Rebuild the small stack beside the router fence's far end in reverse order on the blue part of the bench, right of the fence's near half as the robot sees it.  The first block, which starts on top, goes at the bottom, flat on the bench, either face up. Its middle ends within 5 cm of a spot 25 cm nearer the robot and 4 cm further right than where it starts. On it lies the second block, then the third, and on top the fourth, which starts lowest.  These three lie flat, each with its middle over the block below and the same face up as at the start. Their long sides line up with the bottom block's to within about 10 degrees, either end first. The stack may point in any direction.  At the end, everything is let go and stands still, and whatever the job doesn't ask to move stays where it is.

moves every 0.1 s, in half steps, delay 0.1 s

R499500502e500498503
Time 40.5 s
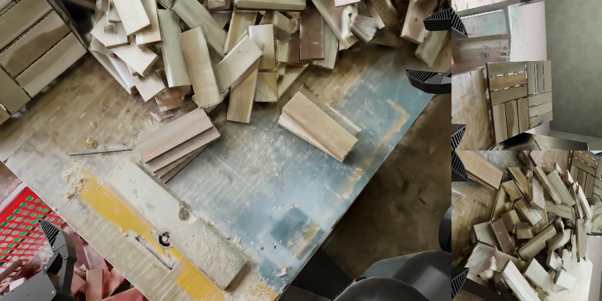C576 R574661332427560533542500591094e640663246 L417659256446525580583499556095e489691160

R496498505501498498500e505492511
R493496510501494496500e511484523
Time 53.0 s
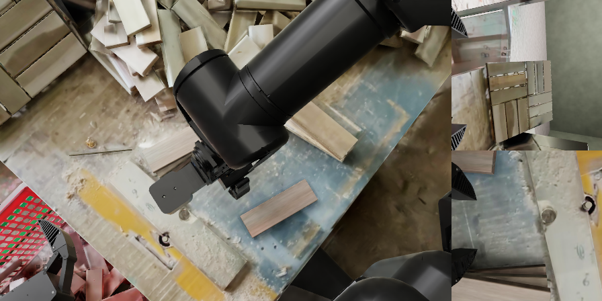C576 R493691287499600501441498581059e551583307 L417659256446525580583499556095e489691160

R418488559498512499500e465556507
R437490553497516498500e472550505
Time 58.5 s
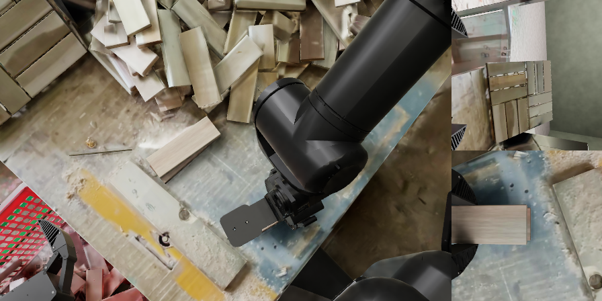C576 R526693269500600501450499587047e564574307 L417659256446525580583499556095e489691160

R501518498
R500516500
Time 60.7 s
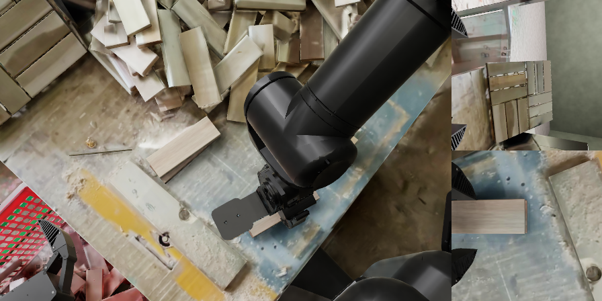C576 R523692272501600500451501587059e564574307 L417659256446525580583499556095e489691160

hold
hold
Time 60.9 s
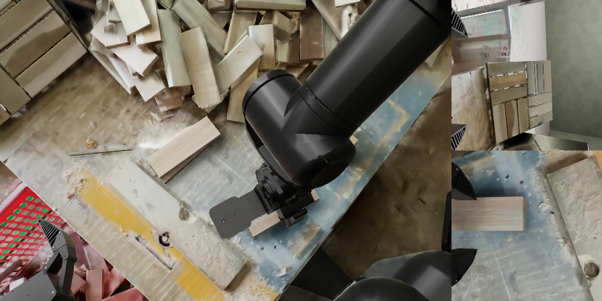C576 R523692272501600500451501587059e564574307 L417659256446525580583499556095e489691160

hold
R490500503e496500499
R470502511500496503500e488504499
R444504519496490505500e480512503
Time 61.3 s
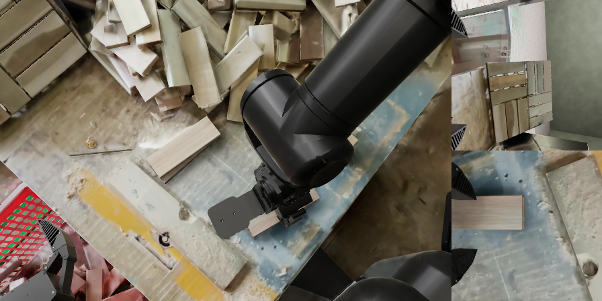C576 R521692272500600500450500587059e563574307 L417659256446525580583499556095e489691160

R425506529496488505500e472520505
R408506542498488503500e463526503
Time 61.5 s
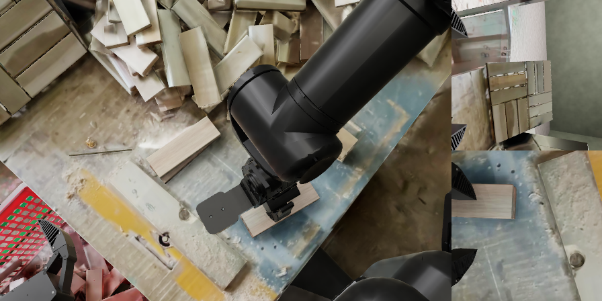C576 R514693275499600499446500584059e561575307 L417659256446525580583499556095e489691160

R400506549498488503500e459530502
R400502556499490502500e459534502
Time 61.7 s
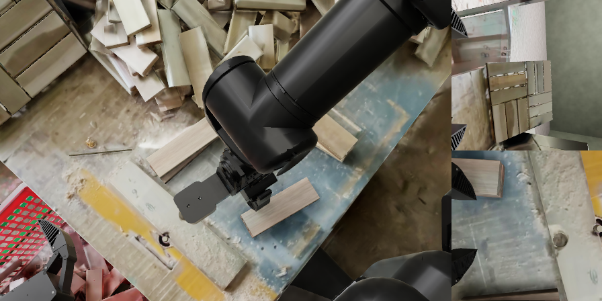C576 R502693281497600498441500580059e556579307 L417659256446525580583499556095e489691160

R408500562501492498500e459538502
R416496562503496500500e462538502
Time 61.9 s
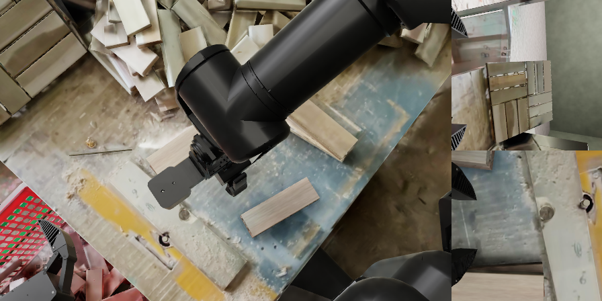C576 R495693286498600498438500579059e553581308 L417659256446525580583499556095e489691160

R429496557502500497500e466534500
R445496549e470530498
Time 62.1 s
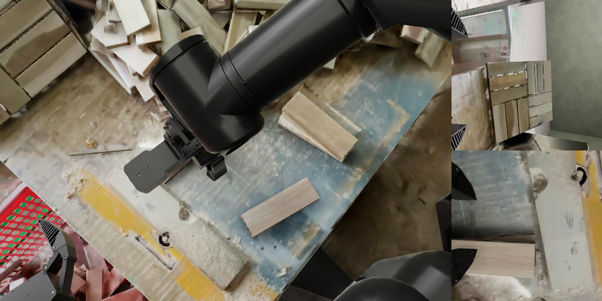C576 R487693292499600499437500578059e549585308 L417659256446525580583499556095e489691160

R460498538501502498500e478524499
R478498524e486516499
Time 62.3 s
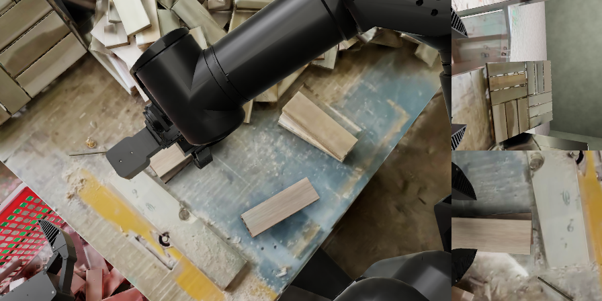C576 R481692297500600500437500578059e547587308 L417659256446525580583499556095e489691160

R491500506e493508500
hold
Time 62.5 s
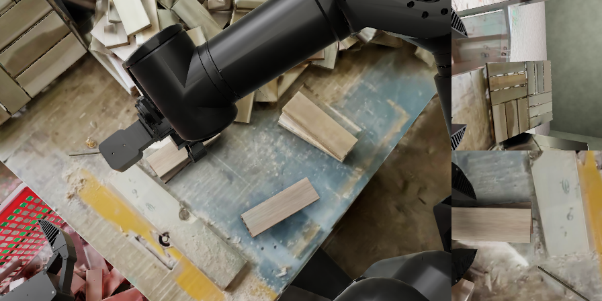C576 R480692299500600500438500578059e546589308 L417659256446525580583499556095e489691160

hold
hold
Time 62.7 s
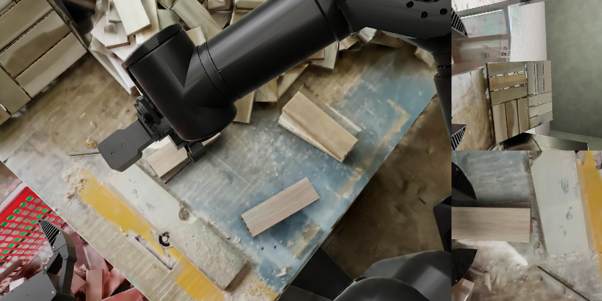C576 R479692299500600500438500578059e545589308 L417659256446525580583499556095e489691160

hold
R500512500501504498500
R500522497501508498500
R501526496
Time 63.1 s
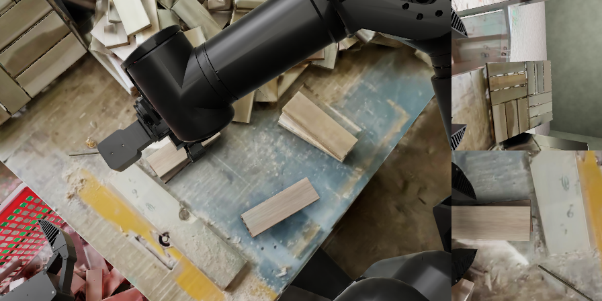C576 R479694299500600501439500579059e545590307 L417659256446525580583499556095e489691160

R500524497
R500516497
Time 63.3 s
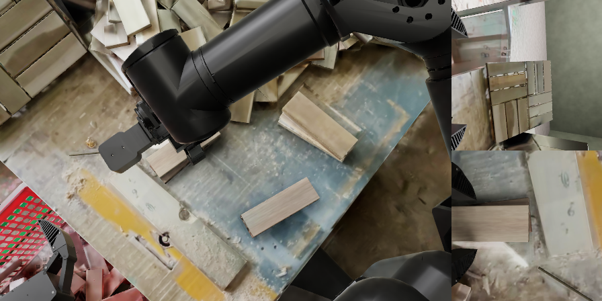C576 R479696299501600501440500580059e544592308 L417659256446525580583499556095e489691160

R500514500
R502514501
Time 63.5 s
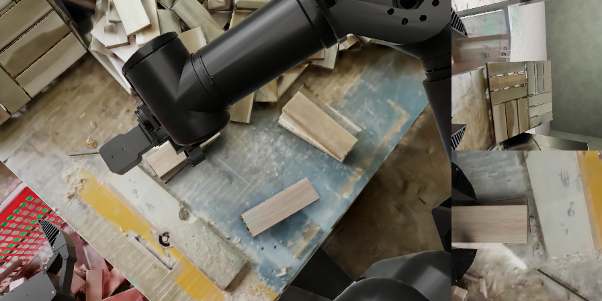C576 R479697299501600500440500580059e543593308 L417659256446525580583499556095e489691160

R502512501500500500460e503514507
R500506500500500500460e504512505
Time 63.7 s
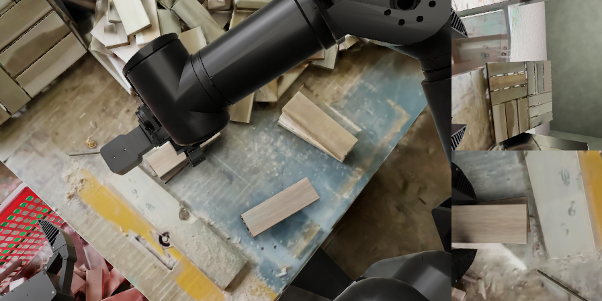C576 R479699299501600501440500580051e543594308 L417659256446525580583499556095e489691160

R501500498499500502460
R501500498500500500460
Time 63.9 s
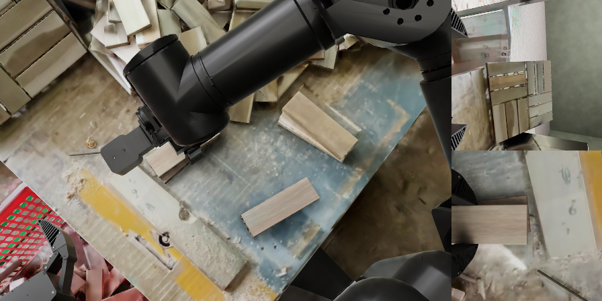C576 R479699299500600500440500580047e543595308 L417659256446525580583499556095e489691160

R501500498500500500460
R500500500500500500460
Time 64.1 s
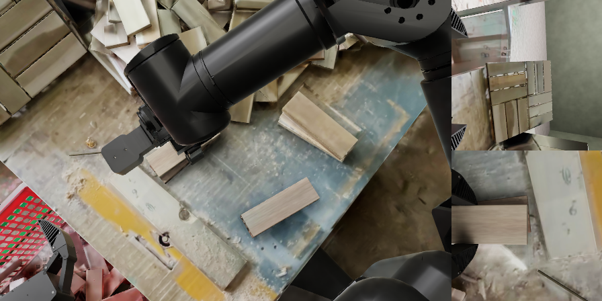C576 R479699299501600501440500580047e543595309 L417659256446525580583499556095e489691160

R500490500
R500480500
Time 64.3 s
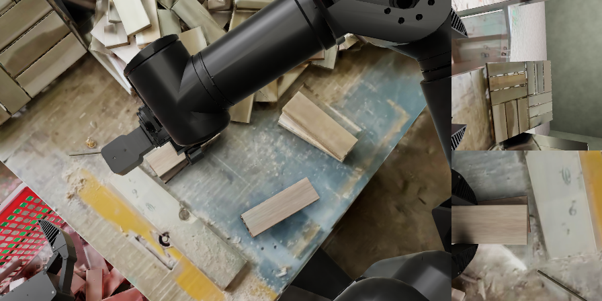C576 R479699299501600501440500580047e544594308 L417659256446525580583499556095e489691160

R505474496
R510474493
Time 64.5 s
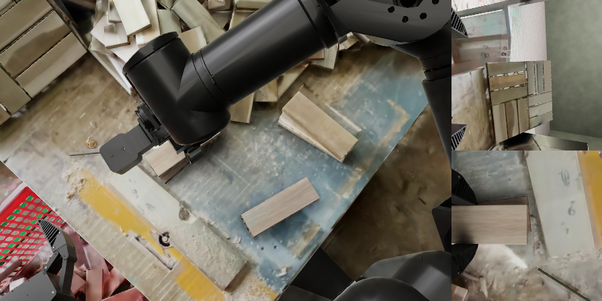C576 R480696299501600500440500580047e544593308 L417659256446525580583499556095e489691160

R506482495
R509484494
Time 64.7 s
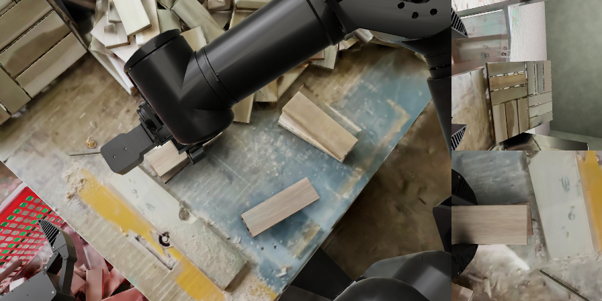C576 R480694298501600501440500580047e545592309 L417659256446525580583499556095e489691160

R518482488
R514484491
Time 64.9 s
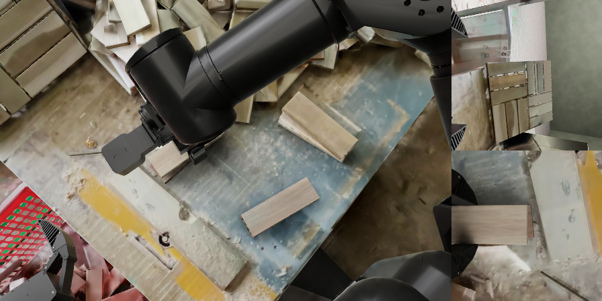C576 R482693297501600500440500580047e546591309 L417659256446525580583499556095e489691160

R505492496
hold
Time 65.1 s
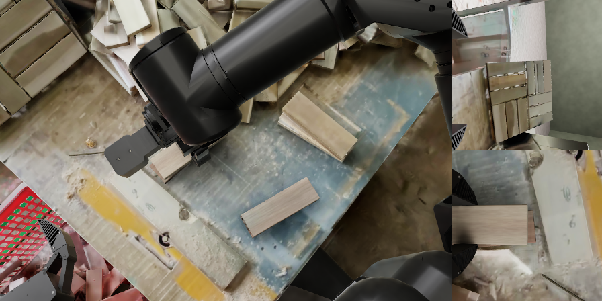C576 R483692297501600500440500580047e547590309 L417659256446525580583499556095e489691160

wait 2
R505498494500498500490e503494500
R516498477499494502490e508482496
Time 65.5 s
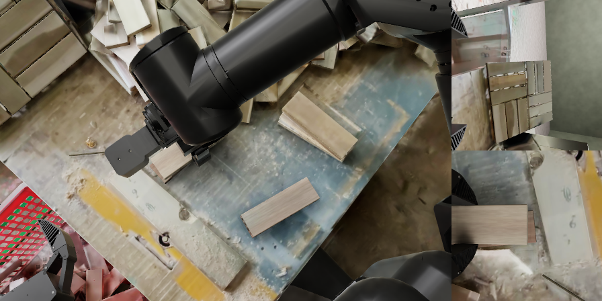C576 R483691296500600500440500580047e547589309 L417659256446525580583499556095e489691160

R534500456498492503490e516464492
R557498442499492502490e523450489
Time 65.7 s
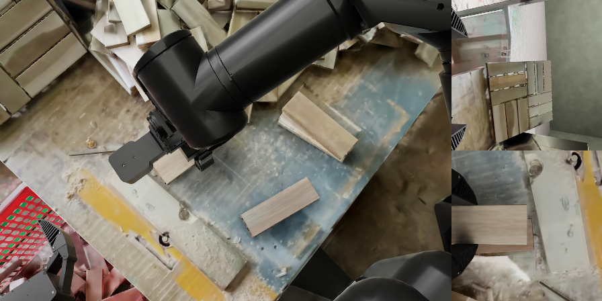C576 R485691293499600500438500579047e548587308 L417659256446525580583499556095e489691160

R578498436497494500490e529442484
R594498435497498500490e537436480
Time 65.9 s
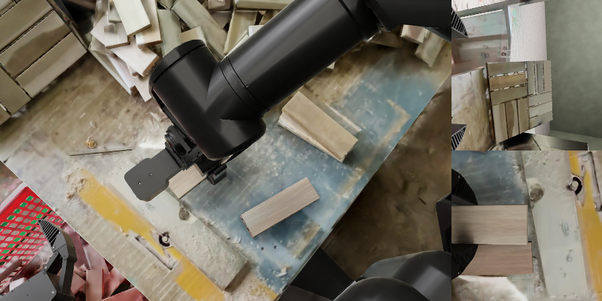C576 R493691284498600498436501577047e552580307 L417659256446525580583499556095e489691160

R609498441501506498490e539436476
R615498447502514497490e540440475
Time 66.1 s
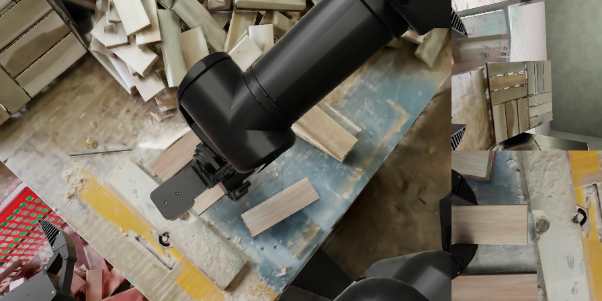C576 R504691277498600497438501579047e556574304 L417659256446525580583499556095e489691160

R609496458502518497490e540446475
R597494471504518495490e539454476
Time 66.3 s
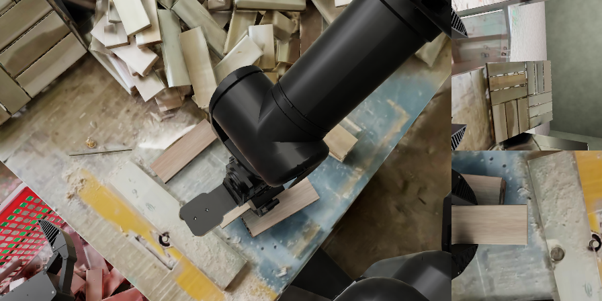C576 R513691273499600498442501582047e559570302 L417659256446525580583499556095e489691160

R577494482505516496490e531466481
R546498491504510498490e519480487
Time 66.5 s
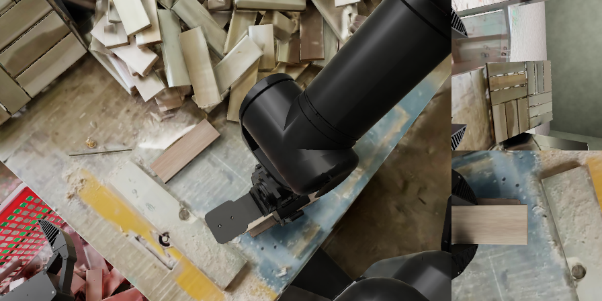C576 R522690270500600499448501585047e562566300 L417659256446525580583499556095e489691160

R520500497e509492494
R504500501
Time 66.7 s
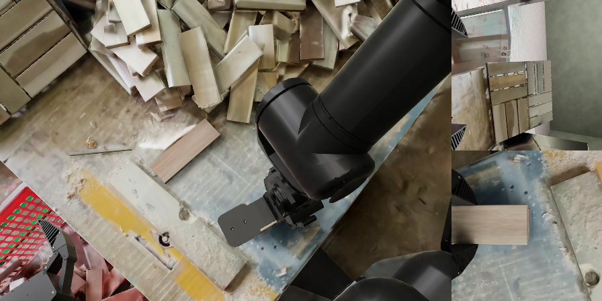C576 R525690269501600500450500587047e564564299 L417659256446525580583499556095e489691160

hold
hold
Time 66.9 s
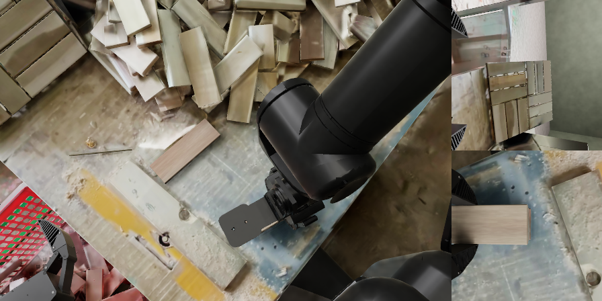C576 R526690269501600501450500587047e564564299 L417659256446525580583499556095e489691160

hold
R502510501
R500520500
R503526500
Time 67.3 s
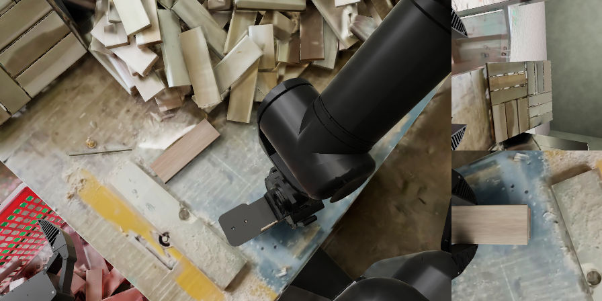C576 R526692269501600501450500587047e563565300 L417659256446525580583499556095e489691160

R501524498
R500516500
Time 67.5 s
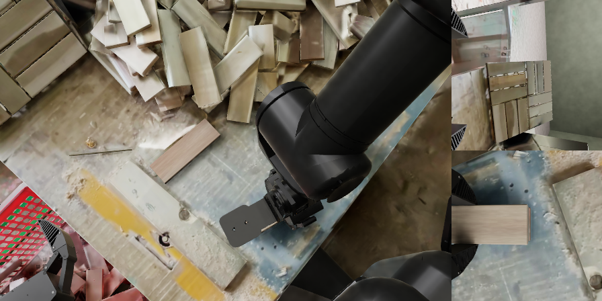C576 R526693269501600501450500587047e561566300 L417659256446525580583499556095e489691160

R499510502
R499510502
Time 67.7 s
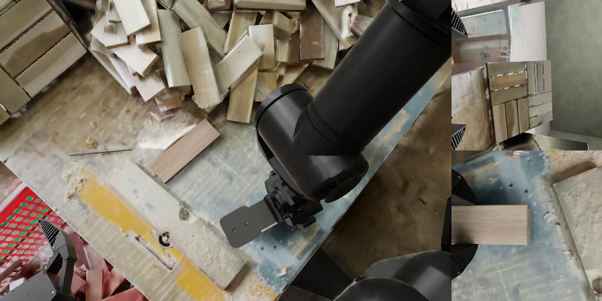C576 R526695269501600500450500587047e560567301 L417659256446525580583499556095e489691160

R499508502500500500514
R499504502500500500514
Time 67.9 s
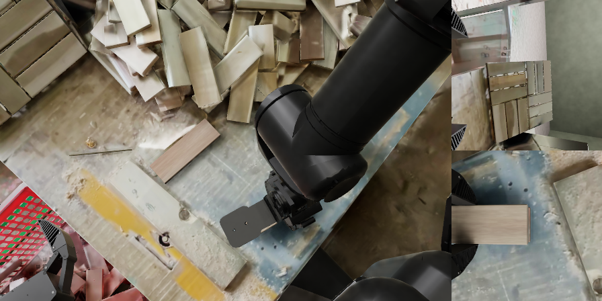C576 R526696269501600500450500587047e560567301 L417659256446525580583499556095e489691160

R497502500500500500512
R497500500500500500505
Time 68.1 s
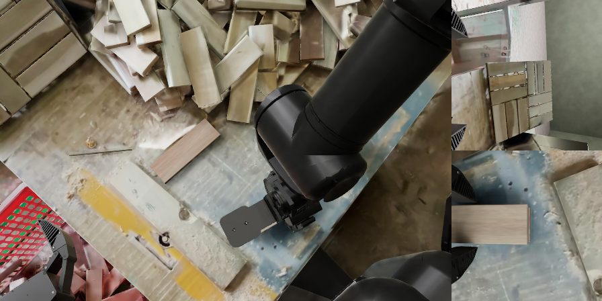C576 R526696269501600500450500587058e560568301 L417659256446525580583499556095e489691160

hold
hold
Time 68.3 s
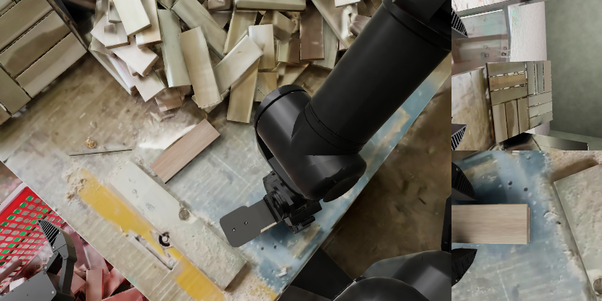C576 R526696269501600501450500587059e560567301 L417659256446525580583499556095e489691160

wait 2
R500490500
R500480500
R493476503
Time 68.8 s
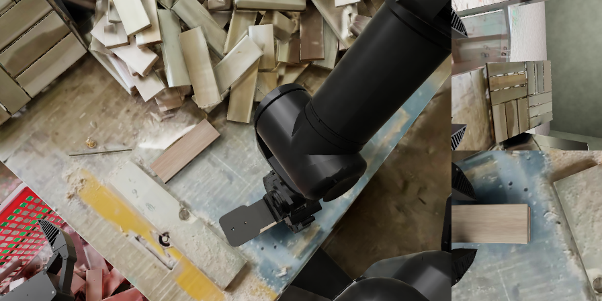C576 R526694269501600500450500587059e561566300 L417659256446525580583499556095e489691160

R491474506
R491482506
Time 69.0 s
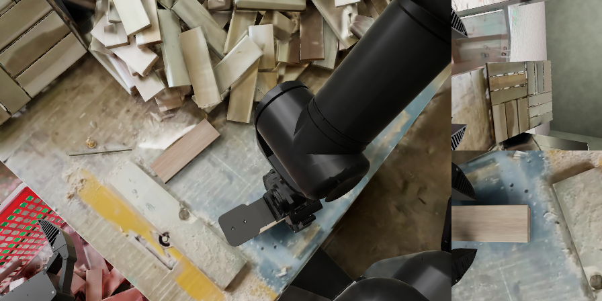C576 R526692270501600500450500587059e562565300 L417659256446525580583499556095e489691160

R487486508
R483486510
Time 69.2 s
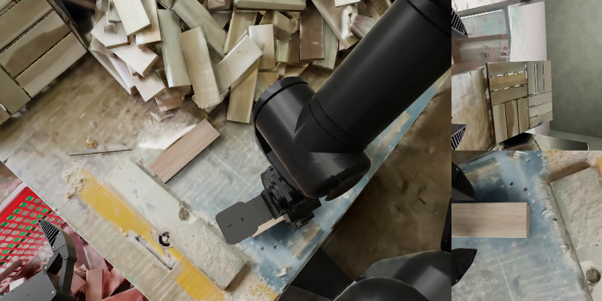C576 R525690270501600500450500587059e563564299 L417659256446525580583499556095e489691160

R483488510
R491494506
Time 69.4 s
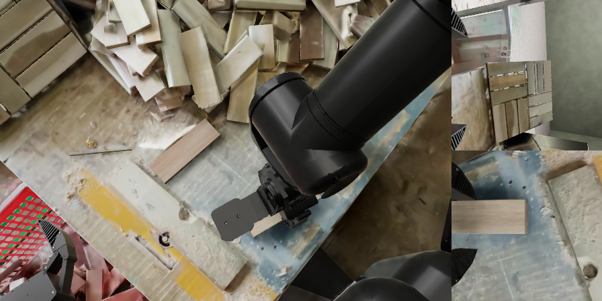C576 R523689271501600500450501587059e563564299 L417659256446525580583499556095e489691160

hold
hold
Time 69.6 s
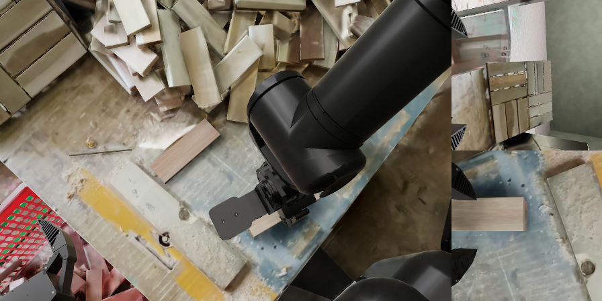C576 R522689271501600500450500587059e563564299 L417659256446525580583499556095e489691160

hold
R490500503e500502503
R471504509498496503500e491508506
R446508517495490504500e481518509
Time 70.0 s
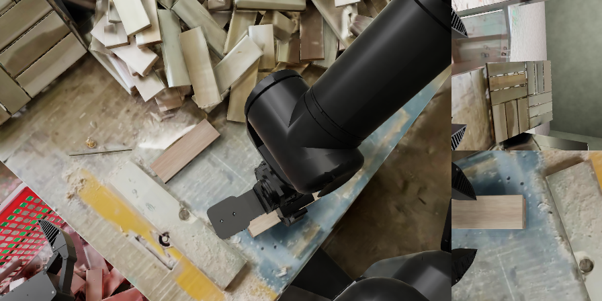C576 R521689272500600500450500586059e562564299 L417659256446525580583499556095e489691160

R426512528495486504500e469526512
R409514538496484505500e461534514
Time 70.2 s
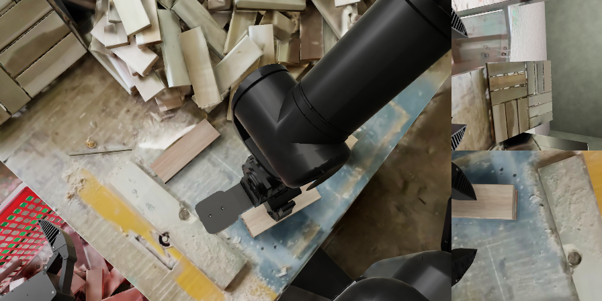C576 R514689274499600498445501584059e560566300 L417659256446525580583499556095e489691160

R404516544498484503500e456540513
R404516551499486502500e453544513
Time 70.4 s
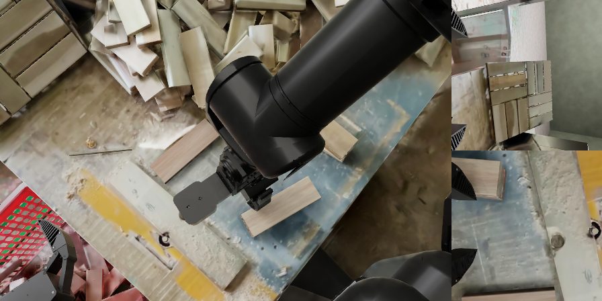C576 R502691280498600497438501579059e555570301 L417659256446525580583499556095e489691160

R409516558500488500500e455548512
R418516559501490498500e457548511
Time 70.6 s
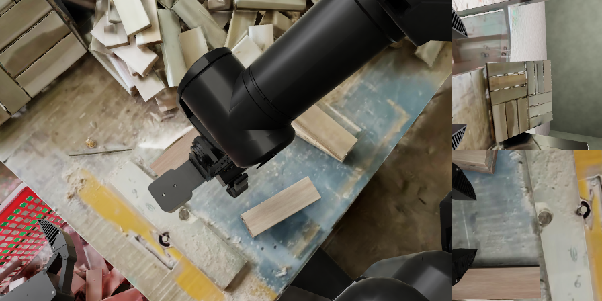C576 R493692286498600497434501575059e550575303 L417659256446525580583499556095e489691160

R430516556504492498500e461548509
R445514549504496498500e468542507
